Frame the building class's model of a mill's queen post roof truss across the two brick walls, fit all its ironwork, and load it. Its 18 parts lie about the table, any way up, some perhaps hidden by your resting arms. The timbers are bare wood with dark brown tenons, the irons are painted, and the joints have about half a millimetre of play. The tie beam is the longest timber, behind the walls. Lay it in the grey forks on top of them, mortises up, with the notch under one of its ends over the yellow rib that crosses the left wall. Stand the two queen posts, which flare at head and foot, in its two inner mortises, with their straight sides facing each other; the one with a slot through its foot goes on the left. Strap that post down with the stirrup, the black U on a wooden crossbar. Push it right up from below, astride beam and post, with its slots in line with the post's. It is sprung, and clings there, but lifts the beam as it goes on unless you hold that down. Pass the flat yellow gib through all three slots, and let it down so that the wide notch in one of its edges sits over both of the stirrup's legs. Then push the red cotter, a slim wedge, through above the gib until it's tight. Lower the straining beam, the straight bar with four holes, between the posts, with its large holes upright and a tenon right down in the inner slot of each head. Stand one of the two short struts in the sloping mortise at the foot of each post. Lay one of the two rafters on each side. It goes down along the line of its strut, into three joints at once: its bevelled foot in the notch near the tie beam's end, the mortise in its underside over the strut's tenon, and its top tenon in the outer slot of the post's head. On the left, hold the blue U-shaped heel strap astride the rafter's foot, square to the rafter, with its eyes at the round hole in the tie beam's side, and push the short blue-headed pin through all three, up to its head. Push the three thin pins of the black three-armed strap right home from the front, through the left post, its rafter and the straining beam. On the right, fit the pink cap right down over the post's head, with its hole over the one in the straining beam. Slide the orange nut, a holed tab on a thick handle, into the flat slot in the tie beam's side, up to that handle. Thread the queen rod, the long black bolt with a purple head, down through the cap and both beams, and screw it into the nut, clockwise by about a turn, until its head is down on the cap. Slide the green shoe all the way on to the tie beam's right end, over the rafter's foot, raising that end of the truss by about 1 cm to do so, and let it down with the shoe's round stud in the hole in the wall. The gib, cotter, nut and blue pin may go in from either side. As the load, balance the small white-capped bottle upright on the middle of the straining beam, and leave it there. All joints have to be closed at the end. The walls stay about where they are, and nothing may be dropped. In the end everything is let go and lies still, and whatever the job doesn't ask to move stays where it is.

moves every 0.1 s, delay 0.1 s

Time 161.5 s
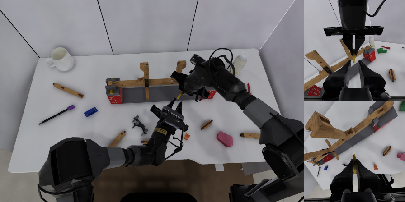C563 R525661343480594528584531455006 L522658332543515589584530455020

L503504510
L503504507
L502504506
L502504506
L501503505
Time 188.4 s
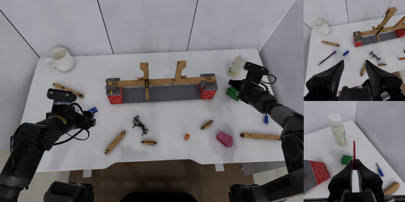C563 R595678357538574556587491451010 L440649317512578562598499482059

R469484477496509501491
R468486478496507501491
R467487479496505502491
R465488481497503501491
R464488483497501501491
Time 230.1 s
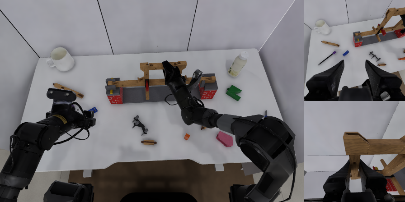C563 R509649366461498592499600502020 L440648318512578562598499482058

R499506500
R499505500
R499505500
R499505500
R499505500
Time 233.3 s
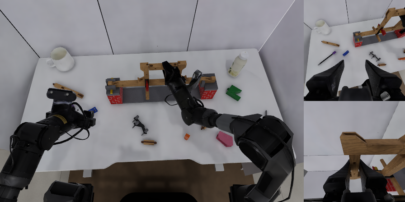C563 R509650366460497592498600502020 L440648318512578562598499482058

R500494500502500501513 L507506502497495494489
R500494500502500501510 L513510503494492489494
R500490500503500502500 L517514503491489486500
R502491493503500501500 L520517503489487484500
R505492486 L522517502488486483500
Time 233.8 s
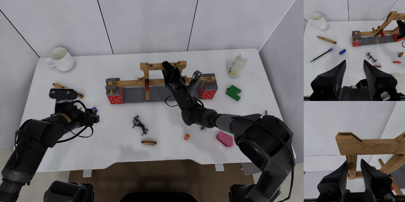C563 R509651366460499592499600500033 L443650318514579559599490490048

R508492480 L523517502488486483500
R510493478 L523517502488486484500
R517490475500500495500 L523516501488486485500
R523486471498498489500 L522517500488485485500
R524483475498497483527 L522516499487485486500
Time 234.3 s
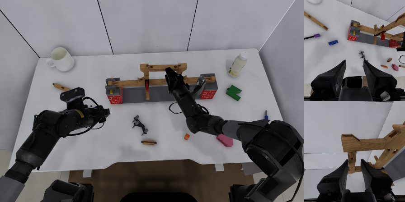C563 R513652358458503591504600498033 L452659319521586547594468515048

R524475482500496481527 L522517499487484486500
R521465487503494481514 L522518497486484487500
R520464488505493480500 L522518497486484488500
R520467486505492480500 L522519496485484489500
R521469485505492480500 L521519495485484489500
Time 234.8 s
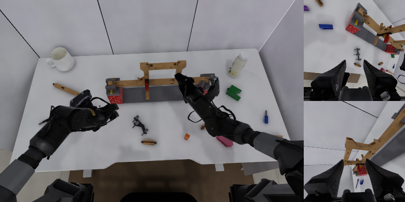C563 R523652349456526586534593489060 L460666318527589536581459542048

R523469484505492480500 L521518494485483490500
R524470484506492480500 L521518494485483491500
R526471483506492480500 L521519493485483492500
R527471483507492480500 L520519492485483492500
R529472482507492479500 L520519491485482493500
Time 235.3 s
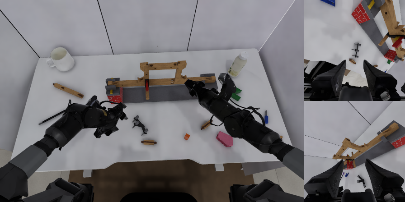C563 R533650341457545578562577490060 L468674316530592525563461567048

R530473482507492479500 L520520490484482493500
R531474481507492479500 L519522489483482494500
R531474481507492480500 L518522488483482495500
R532475481506492480500 L518523487484482496500
R533476481506492480500 L517523487484482497500
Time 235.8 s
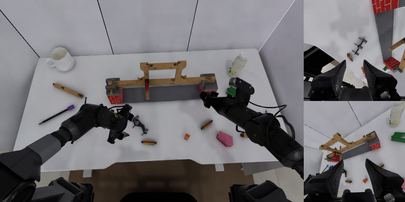C563 R547650330466561571585553495060 L475683312532594514542473587048

R534477481506492479500 L517524486484481498500
R534478481506492479500 L516525485483481498500
R522477490507494487500 L511518488488487499500
R520478493507494488500 L509516490490489499500
R519478494507494489500 L508515490491491500500
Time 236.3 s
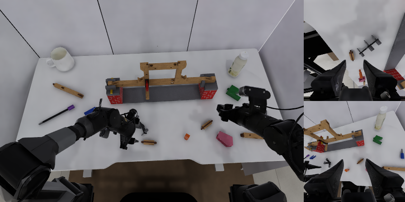C563 R560651320477574564596527502060 L481691308532595504520489597048

R519478493507495489500 L507515490491491500500
R512477498508496493500 L504511491494494500500
R510477501509496494500 L503511493495495500500
R510477502509496494500 L503511493495496500500
R510477502509496494500 L503511493495496500500
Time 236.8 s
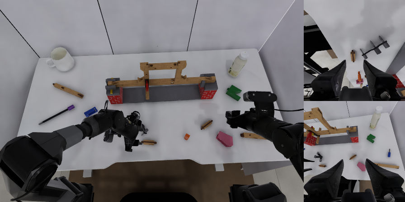C563 R567651314484579559599514507060 L483695306532595501511496599048

R508477503509497495500 L503510493496497500500
R507478504509497496500 L502509493496497500500
R507478505509497496500 L501507494497498500500
R507478506509497495500 L500505494497499500500
R506478506509497495500 L499503494
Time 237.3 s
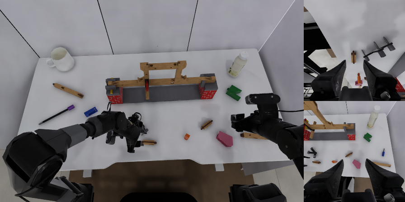C563 R571652312488582557599507511060 L485698305532595500507498600048

R504478507510497497500 L499503494
R502477508510498499500 L499503495
R500477508510498500500 L499503495
R498477508510499501500 L499502495
R498478509511499502500 L499501496
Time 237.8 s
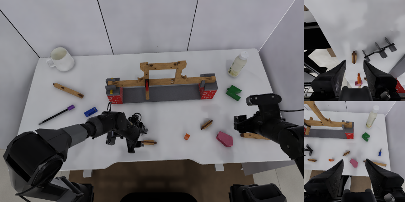C563 R573652311491583556599502513060 L485699304532595499506499600048

R497477509511499502500 L499501498
R497481509509499502500
R498487506506500501500
R498494503503500501500
R499498501
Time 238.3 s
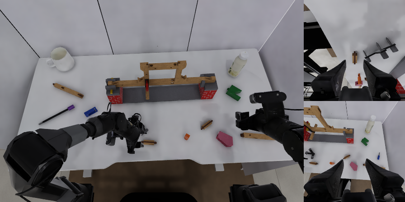C563 R573646313490578562599501514060 L484699304532595498507499600048

hold
hold
hold
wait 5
L503507500500500501486
L506514500500500501486
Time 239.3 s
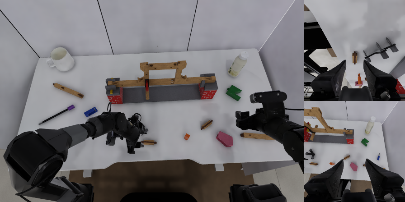C563 R573646314490577563599501514060 L484699304532595498507500600044

L507515500501500500493
L507513501
L506510502
L505507502
L505507501
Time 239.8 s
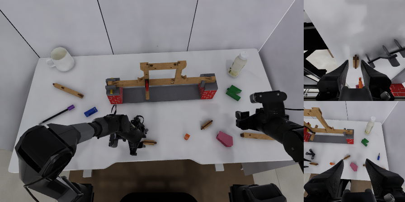C563 R573646314490577563599502514060 L486705303531595497507501600034

L505507501
L505508501
L504505501
L503504501
L503504501
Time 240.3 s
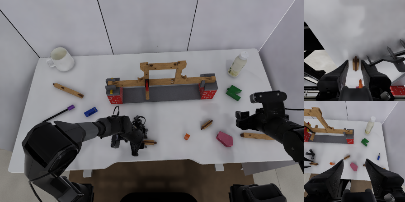C563 R573646314490577563599502514060 L487708303531595497507501600034

L503503501
L503502501
L502500501
hold
hold
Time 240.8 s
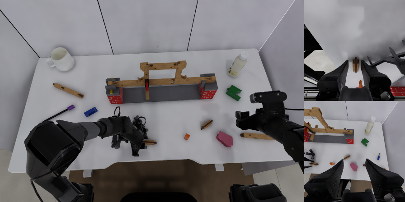C563 R573646314490577563599502514060 L487709303531595497507501600034

hold
hold
hold
L501500500500500500466
L500500500500500500466
L500500500500500500481
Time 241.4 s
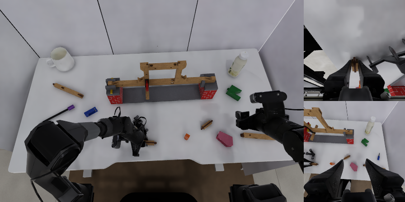C563 R573646314490577563599502514060 L488709303531595498507500600018

L500500500500500500483
L500500500500500500483
L500500500500500500483
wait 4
L501494501
L501488501
L505474501499499498490
L508461502499499496490
L509457500498499495490
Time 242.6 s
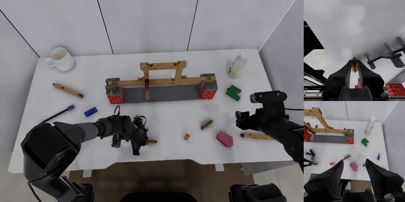C563 R573646314490577563599502514060 L489705304533595499505499600017

L516459500497497492490
L522461501495496488490
L521469501496496488490
L525471505494494486490
L529472510493493484490
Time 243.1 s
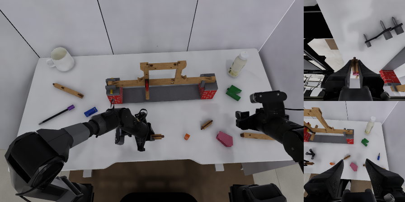C563 R573646314490577563599502514060 L496691305544590497500503600017

L532471517491492481490
L532473522490492481490
L521482516493495487490
L520482518494495487490
L521480522493494485490
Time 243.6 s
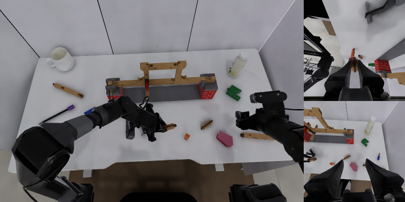C563 R573646314490577563599502514060 L509682311563578495491514599017

L517483518495495487490
L516482520495496487490
L515481522495496486490
L514481522496496487490
L511482520497496488490
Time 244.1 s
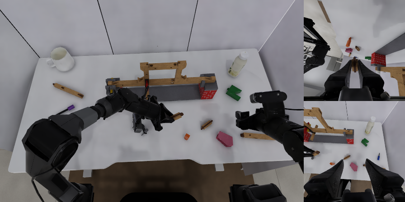C563 R573646314490577563599502514060 L516677319575566495486523596017

R498501501501496497480 L507487512498498492490
R496502502502493494480 L503491506499500495490
R494502503503488489491 L501493502499501497490
R493504504504484485500 L500494501
R493505505505482483500 L500494501
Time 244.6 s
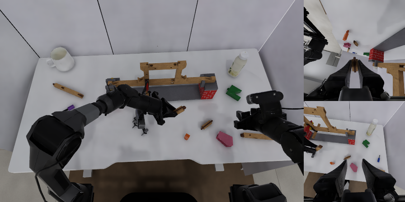C563 R570646314489576564598497521041 L519675323580561497484526595017

R493505505506481482500 L500494501
R493504506506481482500 L500496500
R493504507507481481500 L500497500
R492503507507482481500
R491503507508482482500
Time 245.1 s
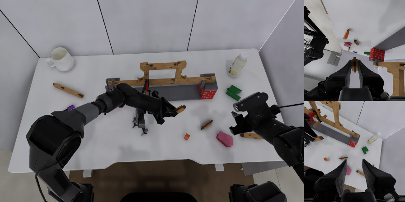C563 R567646315488573567588476541041 L519674323580559496485526595017

R490502508508482482500
R489503508508481482500
R488502508508481482500
R488502508508481482500
R487502508509482482500
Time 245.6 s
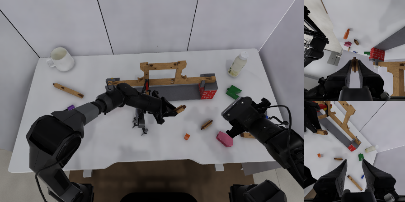C563 R562646317486568572566451558041 L519673323581559496486527595017

R486502508509482482500
R485502508510482482500
R484501508510482482500
R483501508510481483500
R483501508511481483500
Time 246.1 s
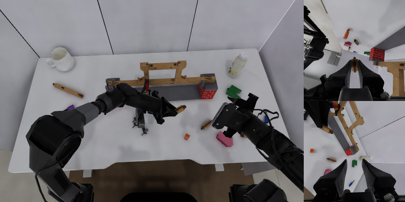C563 R556645320482561577538432563041 L519673323581559496486527595017

R481502507511481483500
R480502506511482484500
R479502505511482484500
R479503505511481484500
R478504504511481484500
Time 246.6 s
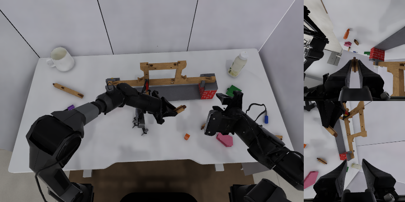C563 R549645323475554580508419557041 L519673323581559496486527595017

R478505503511480484500
R477506502511480485500
R477508502511480485500
R477510501510480485500
R477512500509480486500
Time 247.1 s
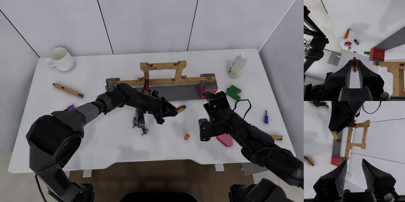C563 R541646324464548580481412544041 L519673323581559496486527595017

R478516499508480487500
R479519498507479487500
R482525497505479488500
R484528496503480489500
R490524496502485492500
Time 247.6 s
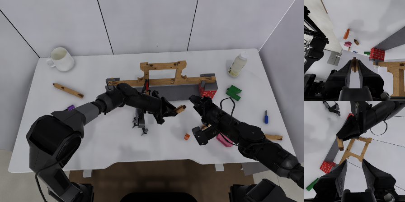C563 R532650324450547572456414525041 L519673323581559496486527595017

R494522496501489494500
R498520497499491496500
R499520497498492496500
R499518496497492496500
R499515496497495497500
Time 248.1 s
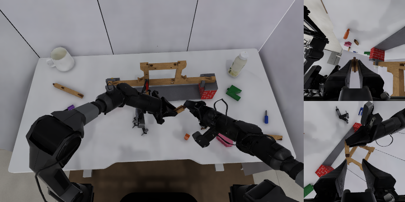C563 R529658323441551563445418515041 L519673323581559496486527595017

R500514497497496497500
R501514497497496498500
R502516497496496498500
R502516496496495498500
R502514496497497498500
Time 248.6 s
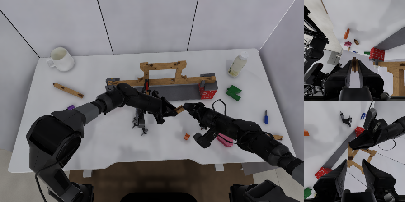C563 R528661322438553558443419513041 L519673323581559496486527595017

R502510497497498498500
R502508498
R502507499
R501506499
R501505499
